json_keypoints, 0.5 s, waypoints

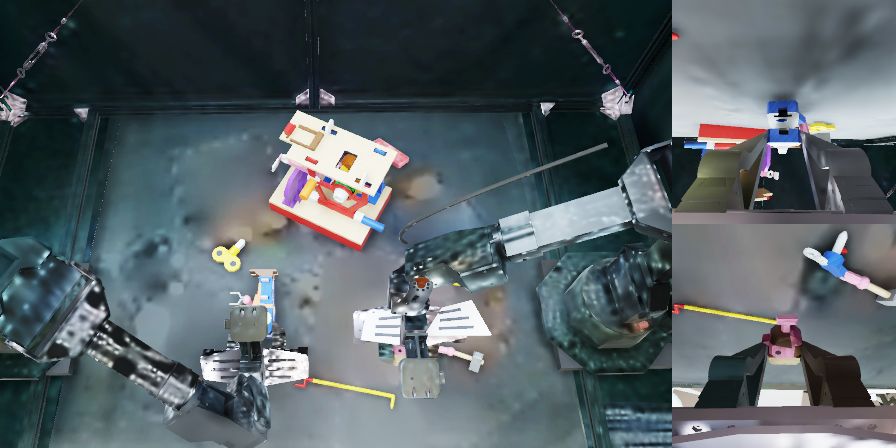R -93 -128 92, -31 1 -95, 0 -100 -1, 28. L -29 84 47, 84 0 -55, 0 100 -1, 30. Camera -313 -21 961, 45 -1 -89, -1 -100 1
{"right": {"points": [-55.8, -129.2, 206.1, -93.0, -104.1, 92.2, -92.8, -152.1, 91.7]}, "left": {"points": [-129.3, 84.8, 112.8, -29.1, 109.6, 46.6, -28.8, 59.3, 47.3]}}

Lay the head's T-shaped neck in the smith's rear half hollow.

{"right": {"points": [-55.8, -129.1, 206.2, -92.9, -117.9, 92.2, -92.8, -138.0, 91.9]}, "left": {"points": [-129.3, 86.0, 93.4, -28.5, 96.5, 28.3, -28.3, 76.5, 28.4]}}
